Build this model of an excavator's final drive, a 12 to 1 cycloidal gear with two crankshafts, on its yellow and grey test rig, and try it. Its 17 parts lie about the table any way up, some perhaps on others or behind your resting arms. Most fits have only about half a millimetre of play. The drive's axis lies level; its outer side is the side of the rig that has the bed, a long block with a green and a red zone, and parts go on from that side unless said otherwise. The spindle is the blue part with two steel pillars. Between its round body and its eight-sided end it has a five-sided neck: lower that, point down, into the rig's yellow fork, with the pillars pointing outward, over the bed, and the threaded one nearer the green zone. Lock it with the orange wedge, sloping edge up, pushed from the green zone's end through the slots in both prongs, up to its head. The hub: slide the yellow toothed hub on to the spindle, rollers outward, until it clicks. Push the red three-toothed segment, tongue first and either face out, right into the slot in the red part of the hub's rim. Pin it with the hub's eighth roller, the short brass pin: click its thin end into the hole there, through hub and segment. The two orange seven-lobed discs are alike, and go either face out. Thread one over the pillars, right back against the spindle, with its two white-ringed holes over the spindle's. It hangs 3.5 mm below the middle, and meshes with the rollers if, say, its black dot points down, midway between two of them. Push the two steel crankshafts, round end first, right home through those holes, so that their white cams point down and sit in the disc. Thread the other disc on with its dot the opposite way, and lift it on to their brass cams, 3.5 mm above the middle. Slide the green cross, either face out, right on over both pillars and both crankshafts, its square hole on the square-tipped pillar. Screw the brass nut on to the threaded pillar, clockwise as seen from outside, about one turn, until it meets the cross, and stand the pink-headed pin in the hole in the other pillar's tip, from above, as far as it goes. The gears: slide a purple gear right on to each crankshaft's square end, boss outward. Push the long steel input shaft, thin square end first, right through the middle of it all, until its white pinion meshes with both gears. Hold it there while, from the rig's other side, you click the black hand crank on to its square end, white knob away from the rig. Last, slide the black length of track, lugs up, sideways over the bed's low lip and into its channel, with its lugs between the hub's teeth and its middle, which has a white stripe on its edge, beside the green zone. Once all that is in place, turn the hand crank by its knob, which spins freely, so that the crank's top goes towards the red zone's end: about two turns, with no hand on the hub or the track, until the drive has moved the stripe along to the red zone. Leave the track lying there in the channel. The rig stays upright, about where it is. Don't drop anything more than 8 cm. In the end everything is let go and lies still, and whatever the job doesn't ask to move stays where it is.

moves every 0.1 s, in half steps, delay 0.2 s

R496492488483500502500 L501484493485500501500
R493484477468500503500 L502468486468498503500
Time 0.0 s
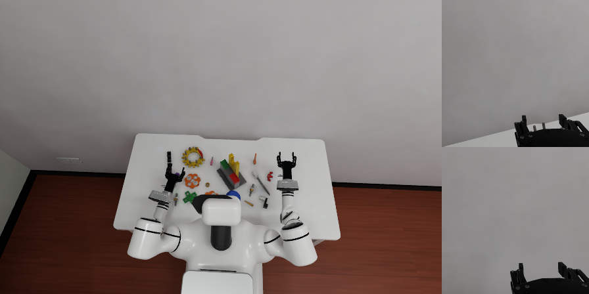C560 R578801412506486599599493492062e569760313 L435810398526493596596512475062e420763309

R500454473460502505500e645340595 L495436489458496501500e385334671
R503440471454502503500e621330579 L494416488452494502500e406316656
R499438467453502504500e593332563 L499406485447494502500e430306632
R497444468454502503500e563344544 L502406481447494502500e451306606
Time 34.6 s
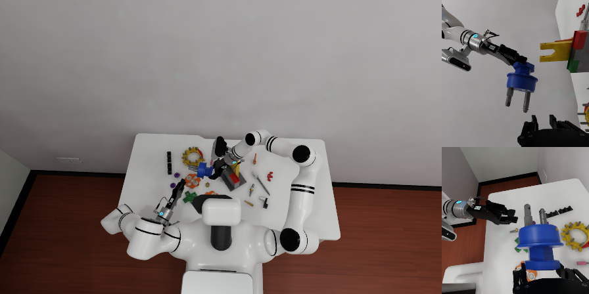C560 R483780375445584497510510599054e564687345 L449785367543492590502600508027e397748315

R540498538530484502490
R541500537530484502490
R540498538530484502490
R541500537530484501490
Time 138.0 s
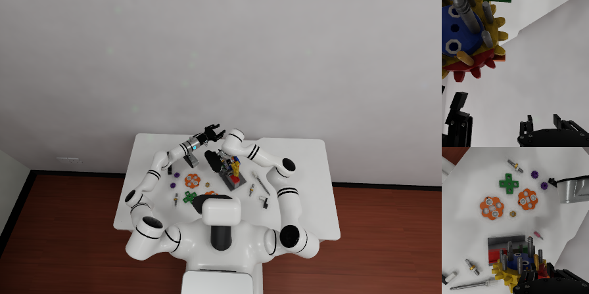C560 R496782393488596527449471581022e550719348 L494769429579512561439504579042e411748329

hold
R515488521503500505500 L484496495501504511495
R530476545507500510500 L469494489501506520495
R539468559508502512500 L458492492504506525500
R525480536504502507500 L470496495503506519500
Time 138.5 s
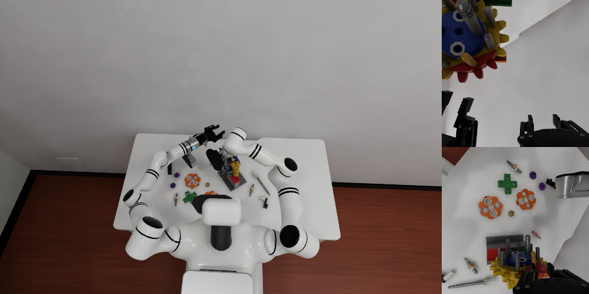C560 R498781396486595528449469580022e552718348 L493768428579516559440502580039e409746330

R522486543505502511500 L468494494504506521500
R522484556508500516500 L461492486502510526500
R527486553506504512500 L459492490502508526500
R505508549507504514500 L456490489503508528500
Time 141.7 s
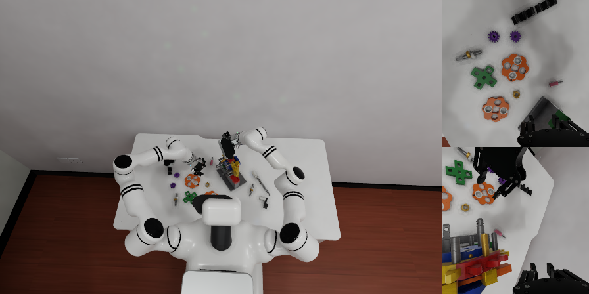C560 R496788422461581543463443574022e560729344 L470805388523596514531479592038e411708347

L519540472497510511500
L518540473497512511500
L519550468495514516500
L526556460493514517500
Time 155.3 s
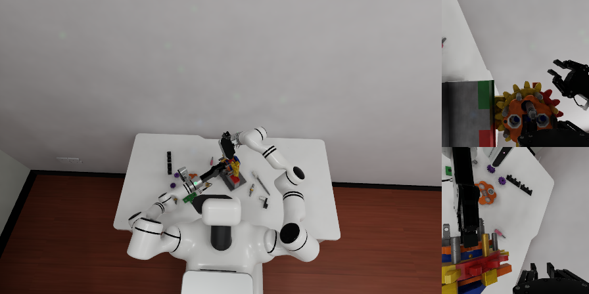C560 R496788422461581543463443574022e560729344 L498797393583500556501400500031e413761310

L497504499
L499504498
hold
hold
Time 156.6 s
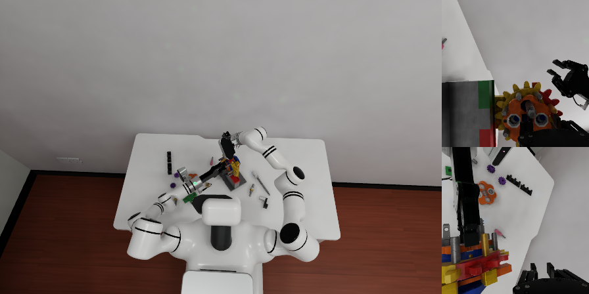C560 R496788422461581543463443574022e560729344 L498797392583500556501400500042e412761310

L496500497
hold
hold
hold
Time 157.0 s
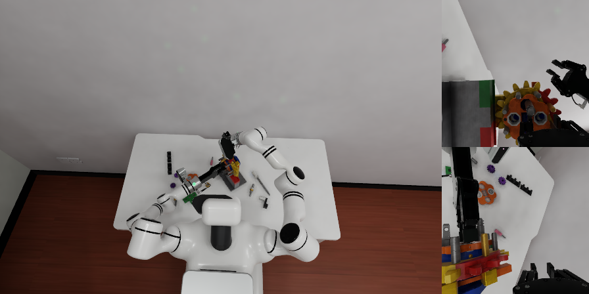C560 R496788422461581543463443574022e560729344 L497797392583500556500400500042e411760309

L487500493
L478500487
L476500488
L487498493
L490498494
L489498492
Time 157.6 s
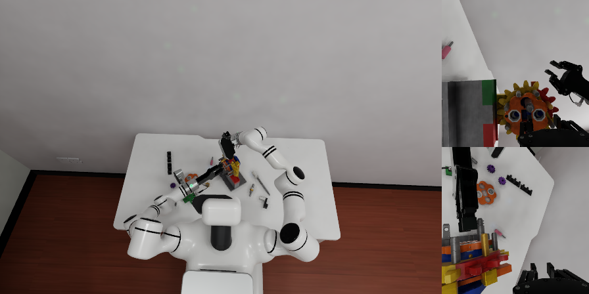C560 R496788422461581543463443574022e560729344 L493797389583501556501400500042e409760307

L485500492
L487500491
L487500491
L490498494
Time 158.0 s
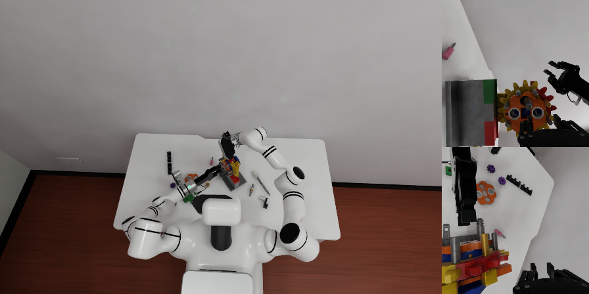C560 R496788422461581543463443574022e560729344 L491797388583501556501400500042e407760306

L495498498
hold
hold
hold
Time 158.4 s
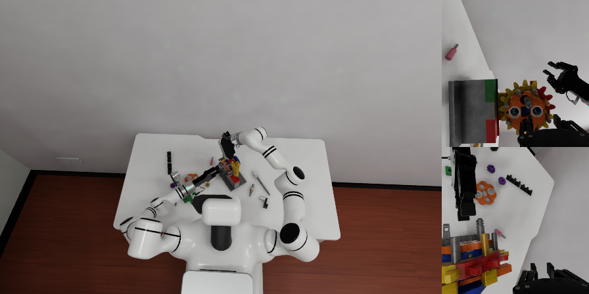C560 R496788422461581543463443574022e560729344 L490797387583501556501400500042e406759304

L479512486506494512473
L460528474513488525473
L448540468514484531483
L449536470514482531500
L448534473513482529500
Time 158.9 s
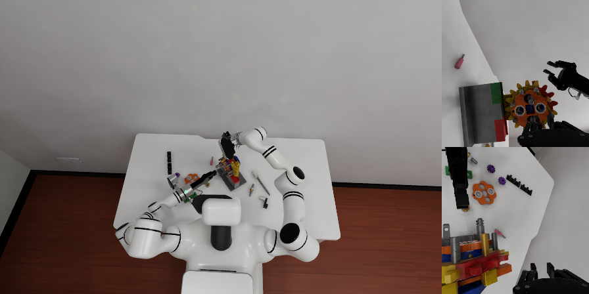C560 R496788422461581543463443574022e560729344 L484801382578508562516402492016e403759295

L448536473513482529500
L447534471513482529500
L451534469510484529500
L451534471511484530500
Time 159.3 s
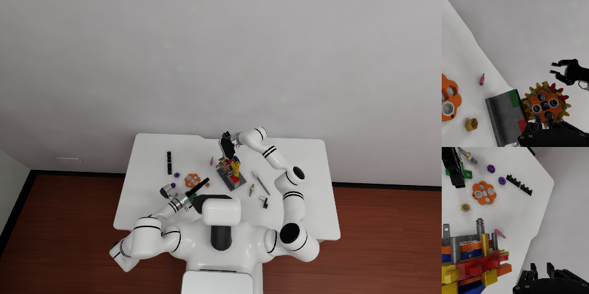C560 R496788422461581543463443574022e560729344 L473808376568517572539409485016e403758280

L450532472511484530500
L451532471508484529500
L451534471509486531500
L451534471509486531500
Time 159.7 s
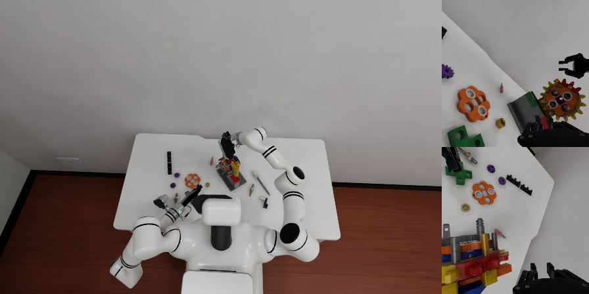C560 R496788422461581543463443574022e560729344 L464815370555525580561422483016e408757267

L451534469507486530500e552498449
L451532469505486531500
L451532471506488533500
L451532471504488534500
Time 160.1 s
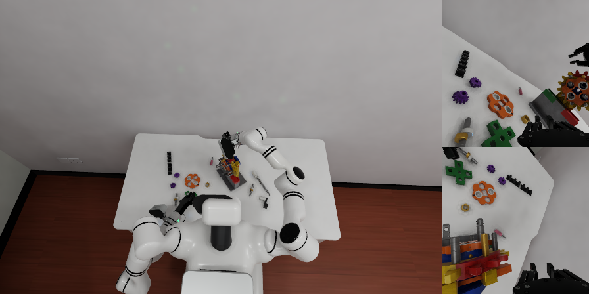C560 R496788422461581543463443574022e560729344 L454822363541532586579441484016e416756257

L451534469504488534500
L451534469501488533500
L451534469501488533500
L454530472503488532500
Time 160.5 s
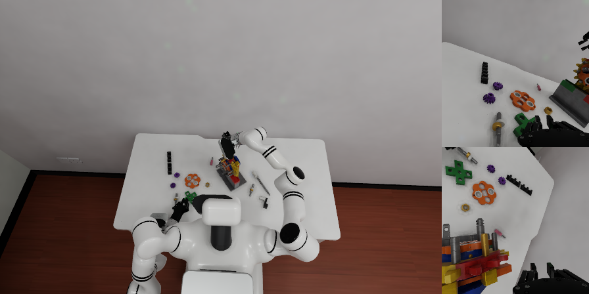C560 R496788422461581543463443574022e560729344 L444829357526537589592464489016e427756251

L463526476501490524500
L473520482501492520500e518500500
L484510490501494511500e500500500
L487510493499496507500
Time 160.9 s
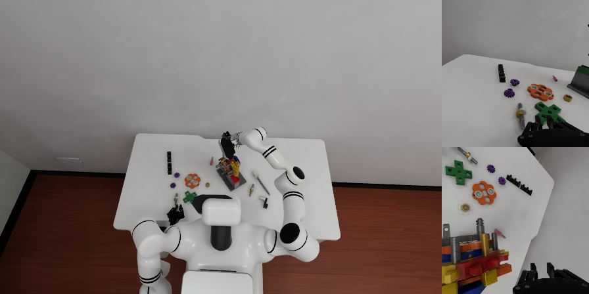C560 R496788422461581543463443574022e560729344 L435834352512540591599485494016e434756249

L484512490499498512500
L484512490500496509500
L487508493502496508500
L487506493502496508500
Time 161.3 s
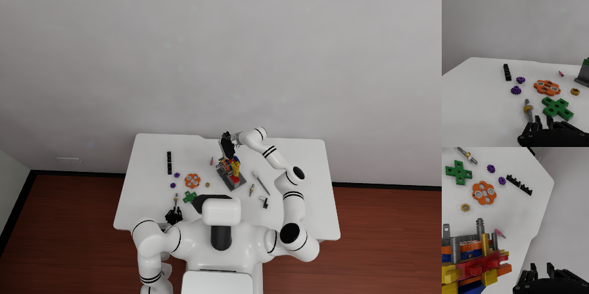C560 R496788422461581543463443574022e560729344 L433836350507541591599491496016e435756250

L487508493499496507500e494500501
L487508493499496507500e489500501
L490508494500498504500
L497504499
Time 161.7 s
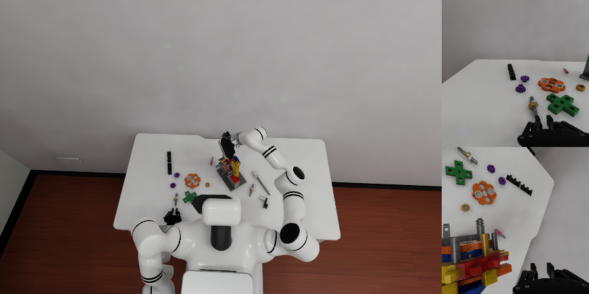C560 R496788422461581543463443574022e560729344 L430838348502541591600497499016e436756250

L497500504
L497498504
hold
hold
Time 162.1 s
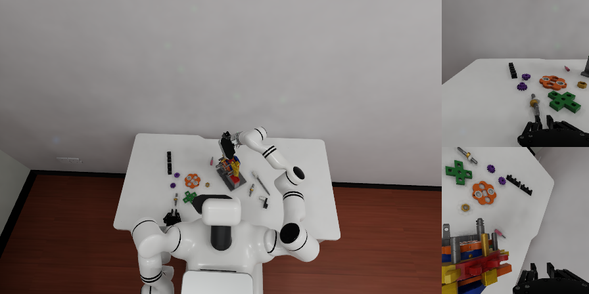C560 R496788422461581543463443574022e560729344 L430838348502540591600498499016e436757251

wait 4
L502506517
L502512530
L503508523
L501508520
L500512518
L503510519
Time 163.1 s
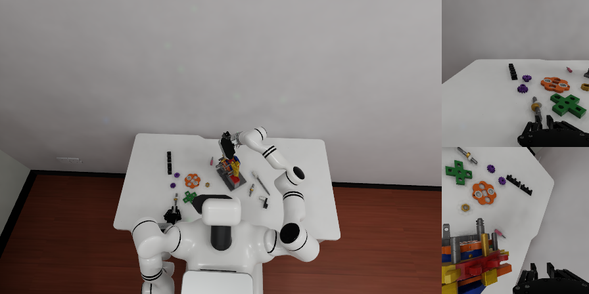C560 R496788422461581543463443574022e560729344 L430840353502540592600498499016e435759254

L501508515e483506511
L501506515e480504510
L502506508
L501506506
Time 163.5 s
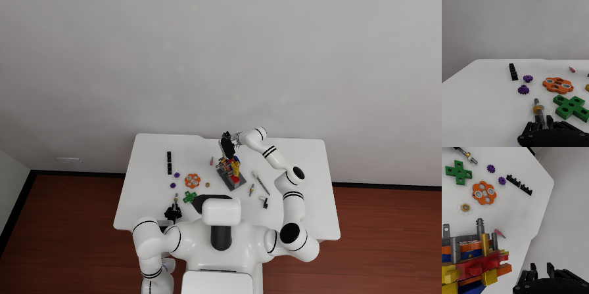C560 R496788422461581543463443574022e560729344 L430841357501540592600498499016e434760256

L502508508
L501506506
L502504504499500503493
L500504504499500503493e484500504
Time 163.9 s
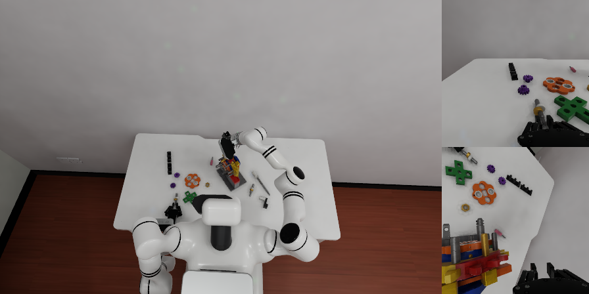C560 R496788422461581543463443574022e560729344 L430842358502540592600498499016e432761258

L501502502500500500488e481500503
L499502498499500498492
L501504497498500501494
L503502496498500501494
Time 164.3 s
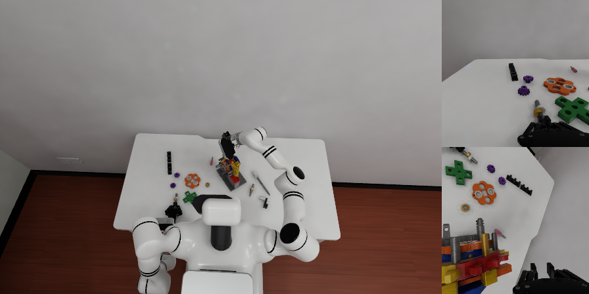C560 R496788422461581543463443574022e560729344 L430842359501540592600498499007e431761258

L503502496500500500494
L501502497
L502502499
hold
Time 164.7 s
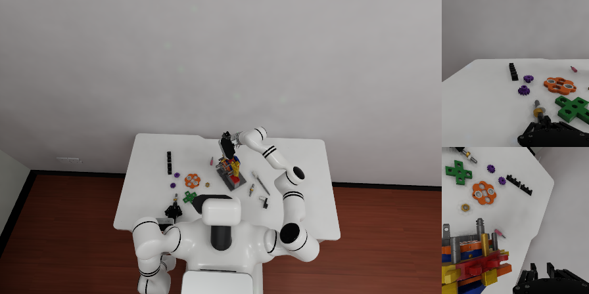C560 R496788422461581543463443574022e560729344 L430842359501540592600499499007e431761258

hold
L500492500
L500480500
L499458498
L497444499
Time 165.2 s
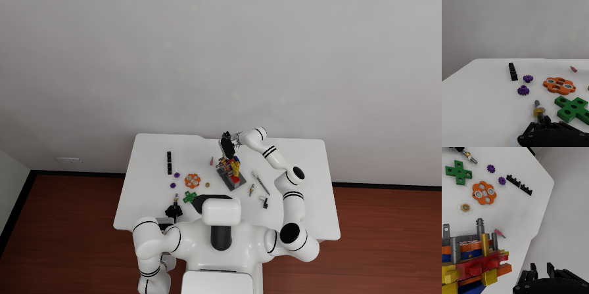C560 R496788422461581543463443574022e560729344 L431841359501540591600498499007e431760256

L496462497
L496488497
hold
L500496500
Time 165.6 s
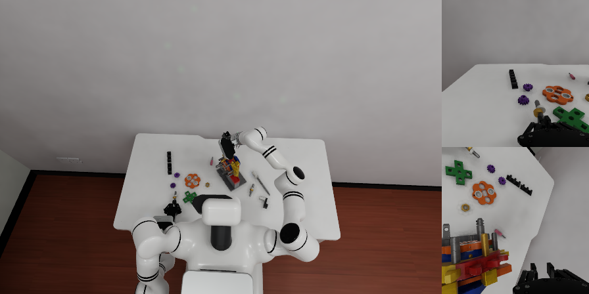C560 R496788422461581543463443574022e560729344 L430834359501540592600499499007e431757252

L501494502
L501494502
L498496501e490498498
Le490498498
hold
